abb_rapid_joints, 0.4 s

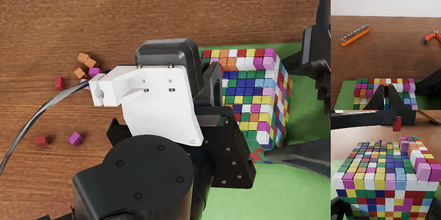R joints 15 135 48 58 -74 -28, 326 10 28, -2 99 -14, 100 2 0, 81. L joints -51 98 25 47 -47 -21, 322 54 104, 95 -1 -31, 0 -100 3, 6. Camera 25 -203 698, 37 41 -83, 18 -91 -37
T_ROB_R: MoveAbsJ [15.4,134.8,47.8,57.9,-74.1,-28.4], vmax, fine, tool0;
T_ROB_R: g_MoveTo 80.6;
T_ROB_L: MoveAbsJ [-50.9,97.9,25.0,47.3,-47.3,-21.0], vmax, fine, tool0;
T_ROB_L: g_MoveTo 6.1;

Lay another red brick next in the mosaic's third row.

T_ROB_R: g_MoveTo 78.4;
T_ROB_L: MoveAbsJ [-51.5,98.7,24.6,47.1,-48.6,-20.9], vmax, fine, tool0;
T_ROB_L: g_MoveTo 3.4;
